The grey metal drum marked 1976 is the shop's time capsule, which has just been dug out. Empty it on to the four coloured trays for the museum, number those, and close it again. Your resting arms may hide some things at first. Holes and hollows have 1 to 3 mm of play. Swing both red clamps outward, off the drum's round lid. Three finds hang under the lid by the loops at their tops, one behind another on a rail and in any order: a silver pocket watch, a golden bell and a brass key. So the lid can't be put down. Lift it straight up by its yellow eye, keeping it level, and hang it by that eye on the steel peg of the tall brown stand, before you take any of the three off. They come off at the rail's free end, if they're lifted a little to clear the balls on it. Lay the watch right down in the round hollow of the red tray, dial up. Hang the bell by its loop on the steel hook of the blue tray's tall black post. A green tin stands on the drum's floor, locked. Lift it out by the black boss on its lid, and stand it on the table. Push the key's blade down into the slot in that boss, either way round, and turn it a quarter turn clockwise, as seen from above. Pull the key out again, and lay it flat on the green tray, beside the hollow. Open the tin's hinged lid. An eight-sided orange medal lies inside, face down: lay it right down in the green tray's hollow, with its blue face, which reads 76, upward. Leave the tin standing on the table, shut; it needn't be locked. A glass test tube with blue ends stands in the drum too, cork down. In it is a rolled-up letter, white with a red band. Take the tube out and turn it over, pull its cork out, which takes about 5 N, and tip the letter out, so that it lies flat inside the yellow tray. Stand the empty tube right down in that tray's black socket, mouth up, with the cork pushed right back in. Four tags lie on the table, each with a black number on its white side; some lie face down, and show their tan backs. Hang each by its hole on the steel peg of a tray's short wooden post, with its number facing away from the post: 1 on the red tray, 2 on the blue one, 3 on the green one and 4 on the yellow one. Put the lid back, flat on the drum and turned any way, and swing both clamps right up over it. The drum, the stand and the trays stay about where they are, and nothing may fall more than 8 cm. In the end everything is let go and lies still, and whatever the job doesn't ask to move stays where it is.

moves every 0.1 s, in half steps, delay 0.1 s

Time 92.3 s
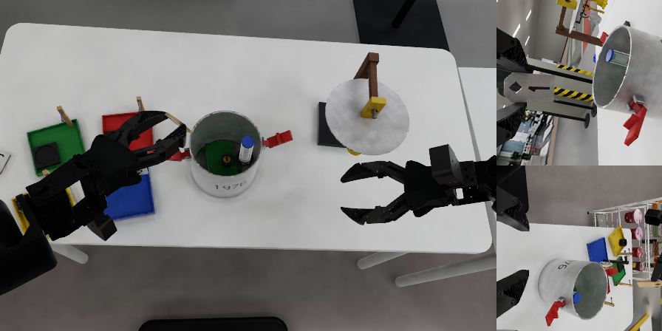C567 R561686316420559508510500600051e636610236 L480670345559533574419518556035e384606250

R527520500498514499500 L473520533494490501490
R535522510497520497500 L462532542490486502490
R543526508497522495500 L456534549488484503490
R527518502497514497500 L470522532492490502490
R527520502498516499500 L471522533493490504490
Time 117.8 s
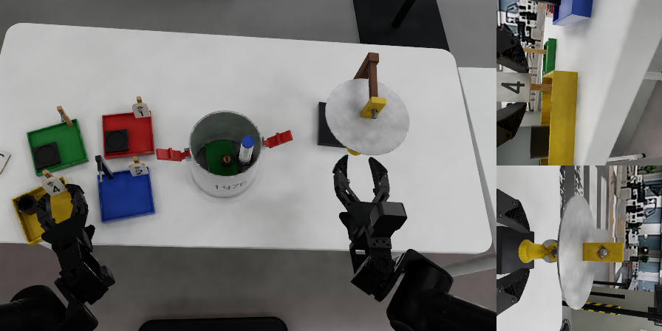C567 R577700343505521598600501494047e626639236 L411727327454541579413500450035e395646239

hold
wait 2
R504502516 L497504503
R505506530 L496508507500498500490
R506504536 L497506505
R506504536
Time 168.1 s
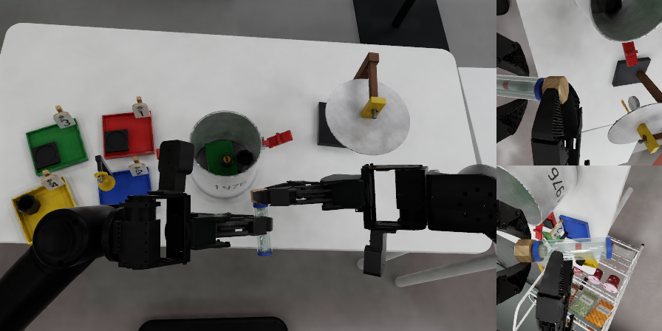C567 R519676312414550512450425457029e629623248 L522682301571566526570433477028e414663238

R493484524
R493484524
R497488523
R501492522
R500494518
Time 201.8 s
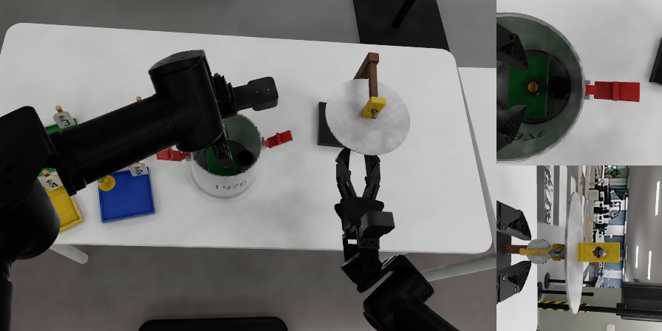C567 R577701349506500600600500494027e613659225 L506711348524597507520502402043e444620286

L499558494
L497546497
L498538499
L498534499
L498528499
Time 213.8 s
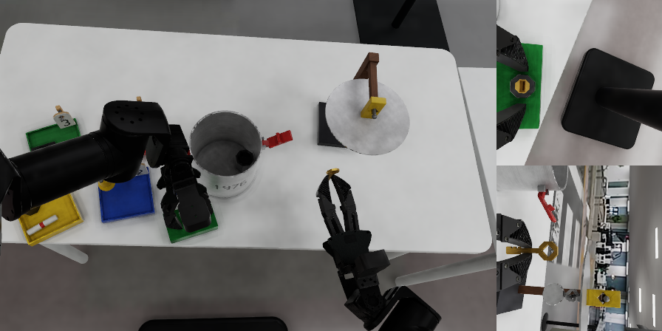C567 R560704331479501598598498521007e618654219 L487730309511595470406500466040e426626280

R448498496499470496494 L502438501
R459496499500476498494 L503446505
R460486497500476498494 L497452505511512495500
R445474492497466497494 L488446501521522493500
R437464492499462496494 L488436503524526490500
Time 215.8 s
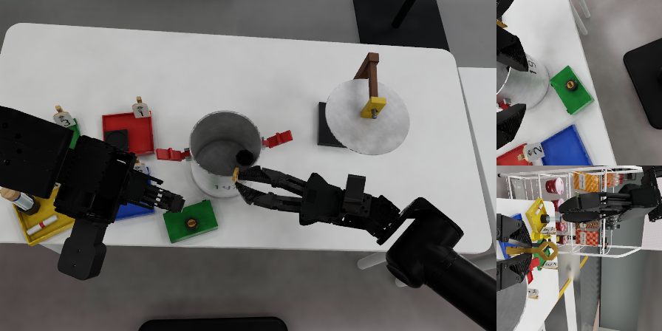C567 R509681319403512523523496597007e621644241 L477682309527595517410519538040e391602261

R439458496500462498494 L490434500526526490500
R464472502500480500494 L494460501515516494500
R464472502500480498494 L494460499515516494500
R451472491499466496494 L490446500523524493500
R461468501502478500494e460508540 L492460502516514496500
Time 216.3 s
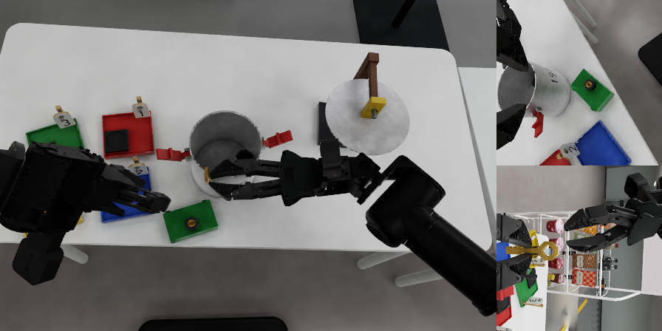C567 R496673316401515494494497600007e613646253 L474669310537589527421515559040e385598251

R464474504500480498494 L494460501515516494500
R451472493497466497494 L490448500521524493500
R461472501500478500494 L490460500515514494500
R467476508500484498494 L496464499513514495500
R465482498499476496494 L494460499515518494500e486506468
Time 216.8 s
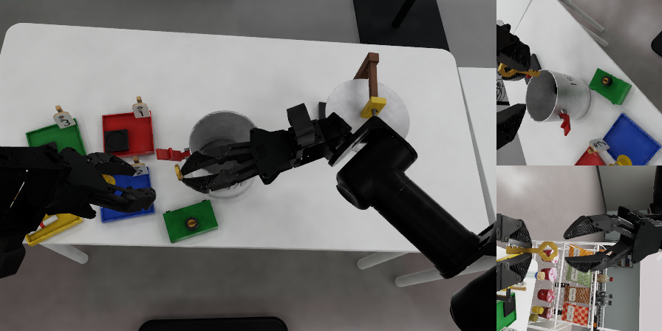C567 R486667315405516472472498596007e600646265 L471659310547582533431510572040e380597242

R458472497502476500494 L492458500516516496500
R479486505500488500494 L496478499510508498500
R482490504500490498494 L498482499508506498500
R480488501500488498494 L498480499507510496500
R478484501500488500494 L496478501507508496500
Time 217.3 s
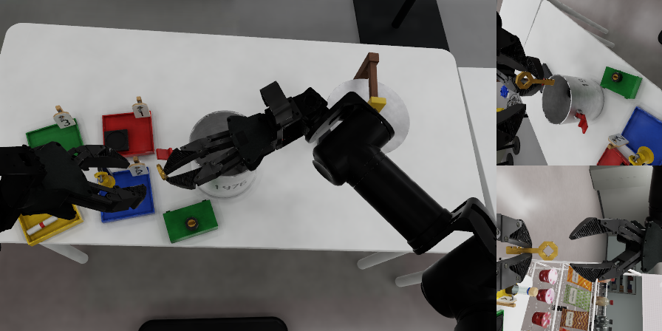C567 R479663314411517457457499590007e590644273 L470652310553577536440504580040e378598236

R484490502500490498494 L496482501508506498500
R486490501500492498494 L498484500508506498500
R486490501500492500494 L500484500505506497500
R488492501500492500494 L500484500505506497500
R486490501500492500494 L498484500506506499500
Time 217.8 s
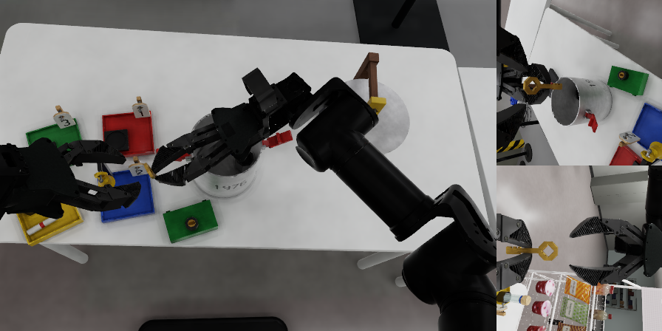C567 R475661313415517450449500586007e582642277 L469649310557574536445501583040e376598232

R490492500 L498490500
R496494501 L500494500
L502496500
L502496500
L502496501
L500496502
hold
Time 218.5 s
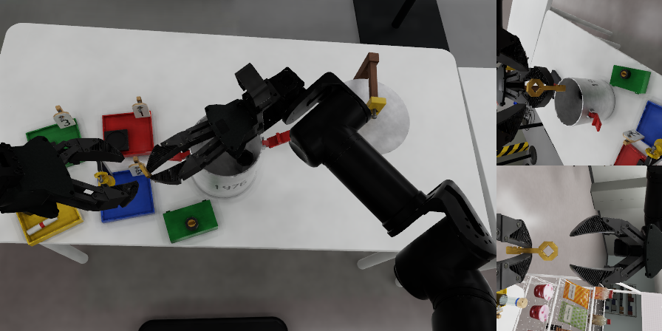C567 R474660313417517448447499585007e579641278 L469647310557573537447500584040e376598231

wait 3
L507508504
L512518509
L507518504
L507518503
L508518506499500502500
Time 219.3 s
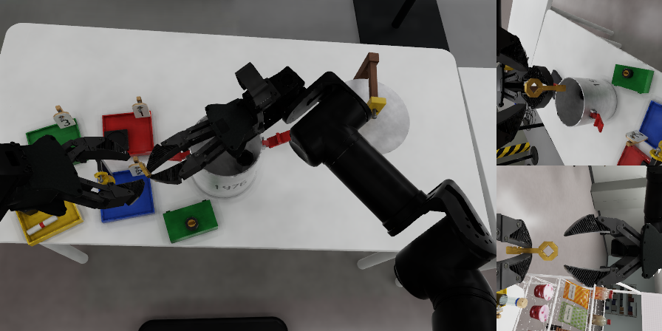C567 R474660313417517447447500585007e579641278 L470649311558573537447499585040e377598232

L509518504
L503512503
L502512501
L505514505
L507518504496498501500
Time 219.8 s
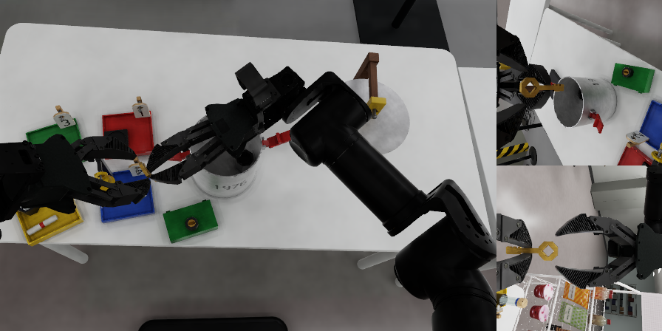C567 R474660313417517447447500585007e579641278 L472651312557573537447499585040e377598235

L507516504
L502512501498500500460
L500508498498500500460
L500506498498500500468
L498504499498500500475
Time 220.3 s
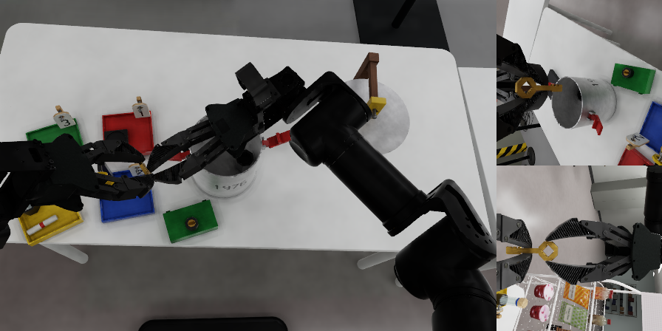C567 R474660313417517448447500585006e579641278 L474653313557574536447500585025e378599237

L498504499498500500475
L498506499500500500475
L498504499
L498504499
hold
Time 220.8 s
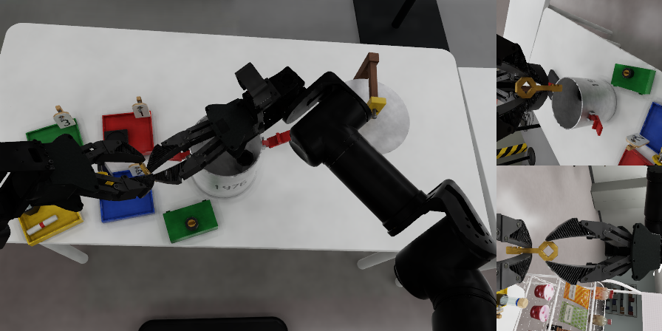C567 R474660313417518447447500585007e579641278 L474653313557574536447500585025e378599237

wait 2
R500500500500500500517
R500500500500500500517
R500500502500500500514
R502500501500500500507 L504494501
R522496513 L504494501
R541494527 L504496501
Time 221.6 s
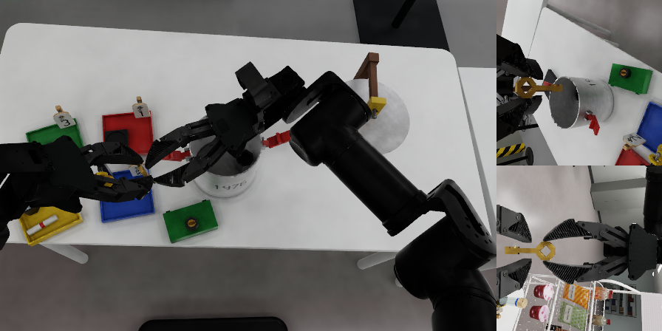C567 R474660314417517447446500584021e580641278 L473654313557574536447500585025e378599237

R549492536 L531500491498486500490
R549492534 L557506481497472503490
R532496523 L547506481499482502490
R540510503501508496500 L535508484498486500490
R558520484504514491500 L540510485498480500490
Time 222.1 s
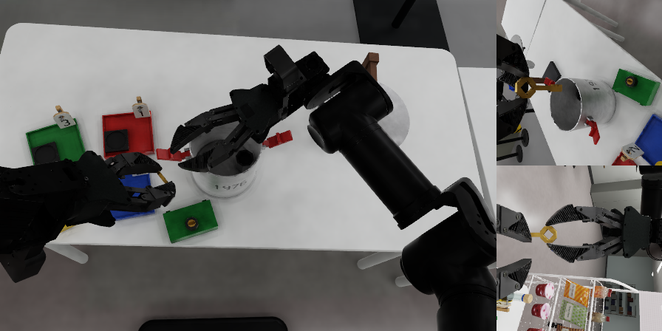C567 R484658320416518448447499585022e583639279 L481654311550575543434501575025e381599243

R570528475504516489500e603496457 L550512476496482501490
R542520478503508493500 L532510480496488501490
R540528476502508491500 L531508484498488500490
R550536476504512489500 L540508485498480500490
R564544475503516487500 L549510474494480501490
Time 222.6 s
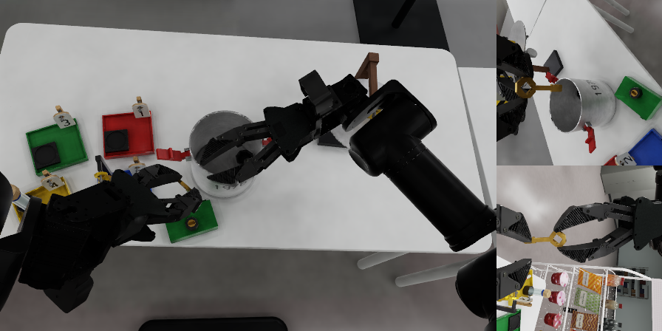C567 R498662316412525459458499591022e601638270 L490656308541576551422501562025e385601252

R538528479503510493500 L532508480496490501490
R528542481501508494500 L534500488498488500490e532518540
R527558485502512491500 L544494494498480500490e550520558
R535572482501516487500 L558490486496480499490
R523548482500510492500 L535492492496488499490
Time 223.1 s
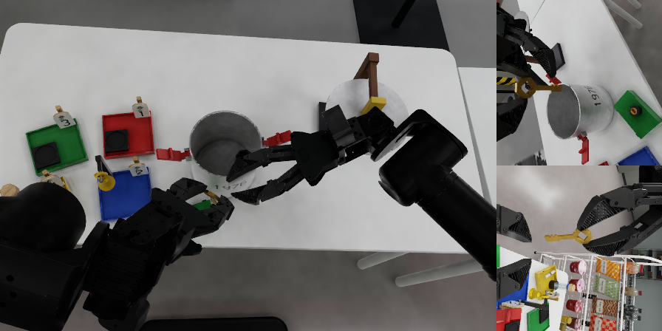C567 R507673312410534471469499595022e613637261 L501655305532577555412502548025e395604265

R521548483500508492500 L519508495498488499490
R522562487502512491500 L509520504498480500490
R529574483502514489500 L515528494494480501490
R519552483500508492500 L509520496496486501490
R522550487500508492500 L496532501498486500490
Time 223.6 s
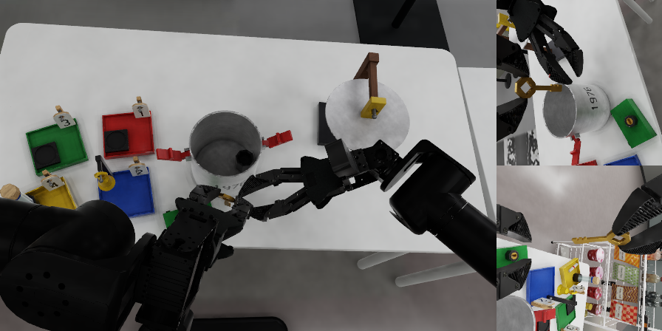C567 R513687309411541481479500598022e619637253 L506657304523579557406503534025e405608273

R529560493500514490500 L481548506497480503490
R537574489499516488500 L479562499495478503490
R524550490498508492500e507512476 L487542499496486501490
R527546494498508492500e505512478 L485544497494486501490e504512501
R536556506500514492500 L479550507496480501490e509516502
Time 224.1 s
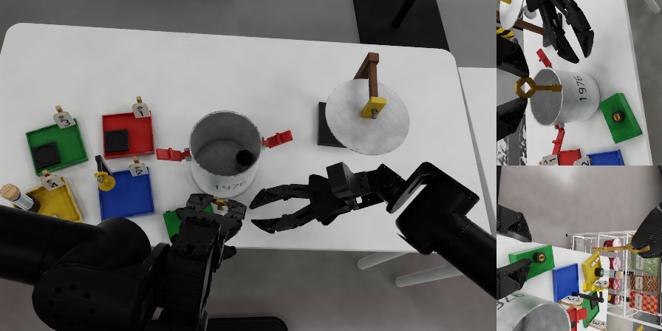C567 R519699308413547490488500599022e622638248 L502667306514580559402503519025e408616274

R546568504499516488500 L476560504497478503490
R531548499498510492500 L484542500497486503490
R531546499498508492500 L485544499496486501490
R540558505500512490500 L481550506498480500490
R548568503499516488500 L476564502494478501490e515520503
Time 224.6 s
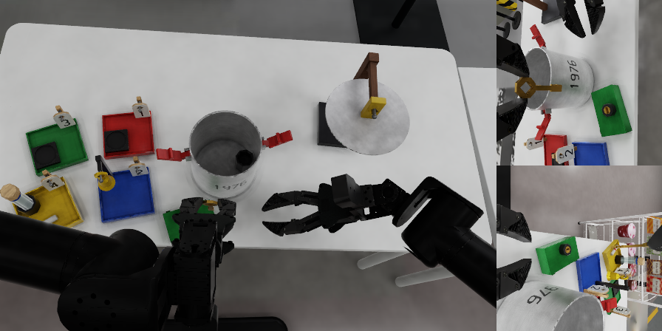C567 R527711310415553499499500600022e624639244 L498678308503580559400503502025e410621274

R533548501498510492500 L484544500494484501490e512502507
R515522494 L482544504497484503490
R505508497 L477558507499476502490
R501506496 L474562502497476503490
R503506497 L477560499494480501490
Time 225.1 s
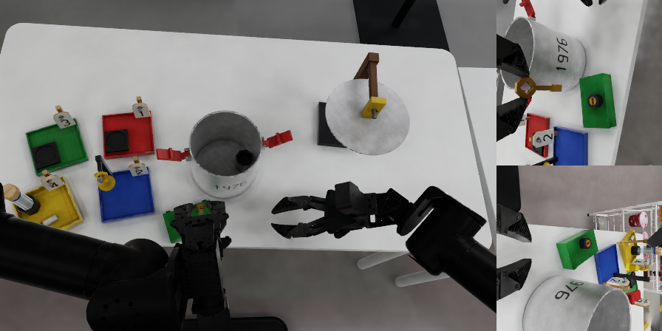C567 R532718311418557504505500600022e624639243 L492691309492582557401502483025e414627274

R503506497 L480554503496482501490e517516502
R501506496 L482548502497484503490e518510506
R501504496 L487536505499488502490
L491522504500492500490
L494522499
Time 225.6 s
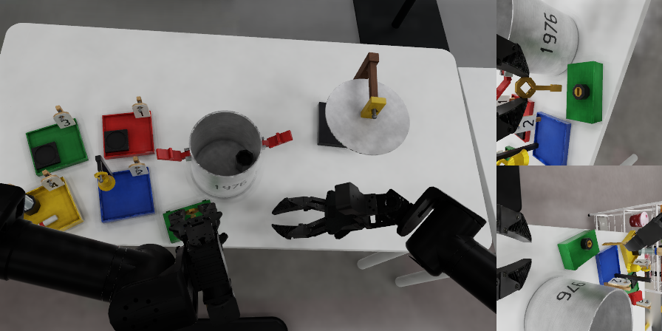C567 R533719311418557504505500600022e624639243 L488702310484583553405501469025e417631274

L498522499499498502490e510496508
L498522499e513492511
L499514502
L496516501500498500490
L498516500
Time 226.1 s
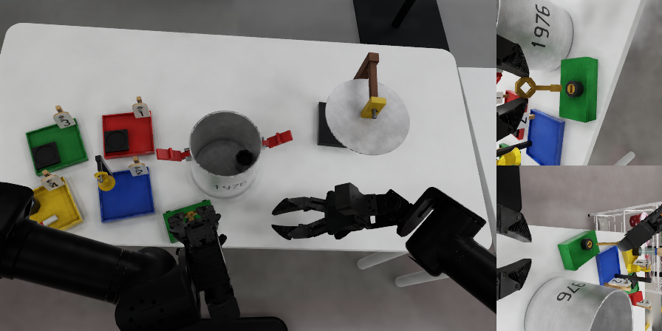C567 R533719310418557504505500600022e624639243 L488706310482583552406500467025e419631275

L500518500
L500512500e511490510
L500506500e509486512
hold
hold
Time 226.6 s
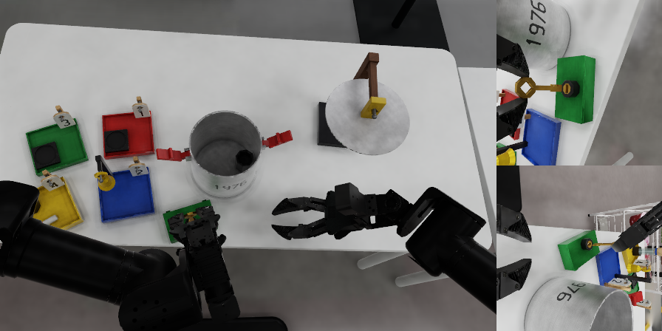C567 R533719310418557504505500600022e624639243 L487709310482584552406500466025e420631276

hold
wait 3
L500506500
L500512498498500499490
L498510499
L496510501
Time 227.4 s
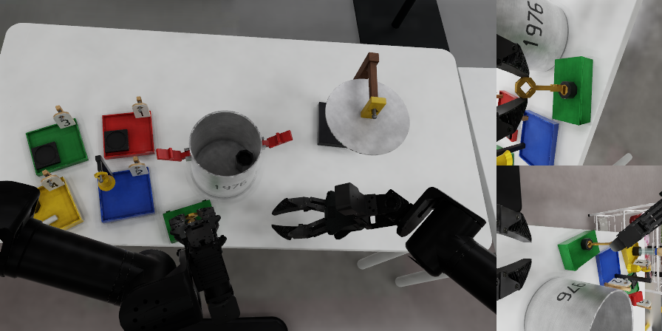C567 R533719310418557504505500600022e624639243 L488710310483584551406501467025e420631276

L499514502e508492506
L498514500e511490510
L497512503
L498516500
L500514500
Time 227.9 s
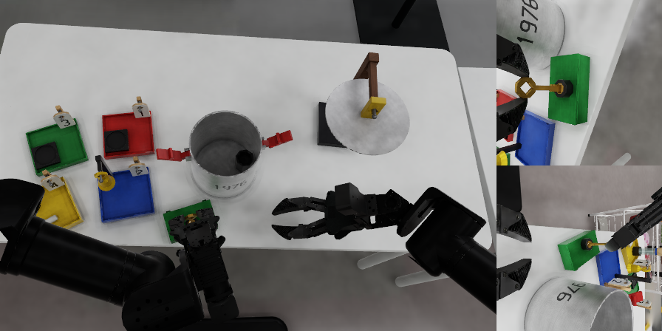C567 R533719310418557504505500600022e624639243 L487713310482584551406500467026e421630277

L500514500
L500516500
L500514500e510494506
L498508500e508492506
hold
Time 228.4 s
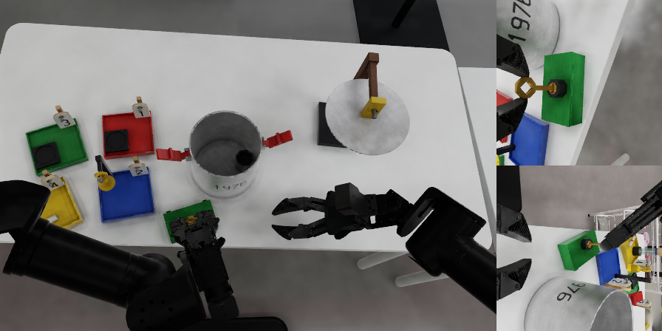C567 R533719310418557504505500600022e624639242 L487716310482584551406500467026e422631277

hold
L500500500
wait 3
R513494511505516503500 L500500500500516500490
R527490520510530508500 L500500500500532500490
R532488515511534510500 L500500498500538500490
R530490514511534510500 L500500498500538500490
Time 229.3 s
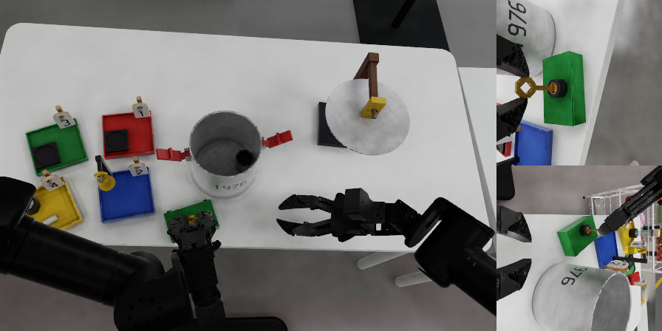C567 R536717314418554519520495598022e627637238 L488716310491584553402501482025e418627276

R530488514511532510500 L498500499500538502490
R530488516511534510500 L498500499499538502490
R531488517511534510532 L498500499499538502490
R530490514509532512532 L497500497500538500490
R532490515509534512533 L495500497500538500490
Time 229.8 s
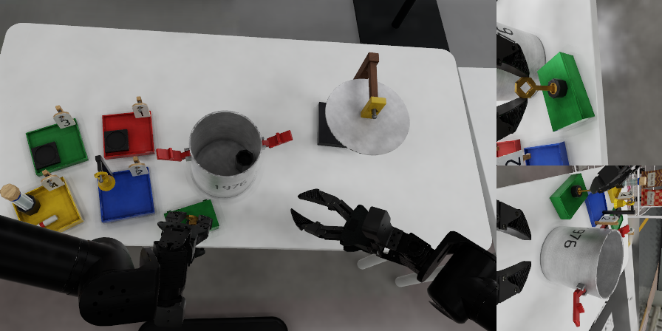C567 R545714319424542550550488586035e631634231 L488716310510584553401501517025e409617275

R535492517511534510520 L495500497500538502490
R532490515511534510511 L496500499500538502490
R530490516511534510505 L496500501500536502490e478474487
R526490516511534512500 L494500501500536502490e481476488
R527488518511534512500 L494500501500536502490
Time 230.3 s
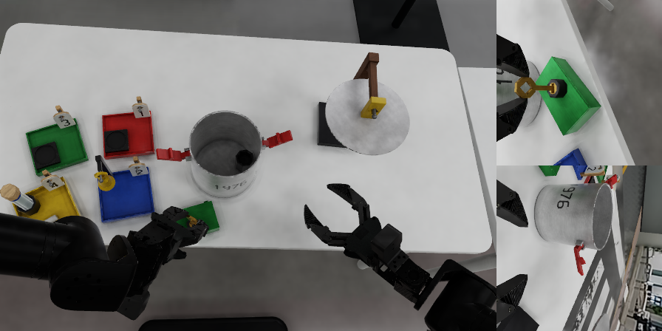C567 R554711325442529576576486563061e631636226 L489716309529584546414501551025e403608272

R531490517509534510500 L495500503500536502490
R531490517511534510500 L495500503500536502490
R531490517511534510500 L493500504500536502490
R531490519511534512500 L493500504500536502490
R534488521513534511500e471544480 L493500506500536502490
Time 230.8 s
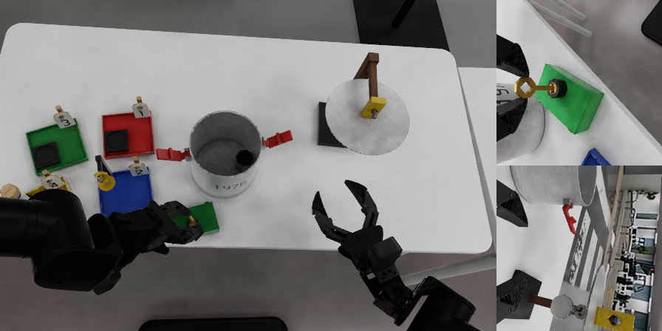C567 R563707330467516593593489534061e627643223 L489716309543584533437502578025e402601271

R533490519511534510500e469546481 L495500505502536501490
R538490520511536510500 L495500505502538501490e500494500
R534488521513534511500 L493500506500536502490e502496501
R533490529511534512500 L496500507500534502490
R536490539511534510500 L496500507502536501490
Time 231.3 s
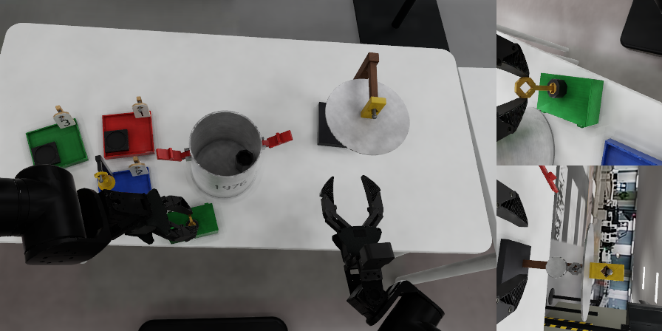C567 R572704335497504600600497503061e619654221 L489716308552584516468502595025e403598272

R522488559507520504500 L496500509502520501490
R513492573502506501500 L496500509
R512494567 L497500507
R508494562 L497496507502494500490
R505498558 L497492507502490500490
